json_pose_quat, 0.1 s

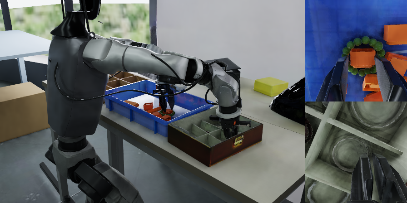R 277 -368 26, 22 -7 -97, 44 -88 16, 5. L 292 -79 32, 2 -20 -98, -100 -7 0, 31. Camera -386 -800 454, 59 71 -37, 77 -64 0
{"right": {"position": [0.277, -0.368, 0.026], "rotation": [0.061, 0.965, 0.236, 0.098], "gripper": 0.005}, "left": {"position": [0.292, -0.079, 0.032], "rotation": [0.069, 0.729, -0.677, 0.076], "gripper": 0.031}}

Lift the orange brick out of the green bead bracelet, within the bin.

{"right": {"position": [0.277, -0.367, 0.026], "rotation": [0.059, 0.965, 0.237, 0.101], "gripper": 0.017}, "left": {"position": [0.291, -0.078, 0.029], "rotation": [0.074, 0.731, -0.674, 0.072], "gripper": 0.000}}
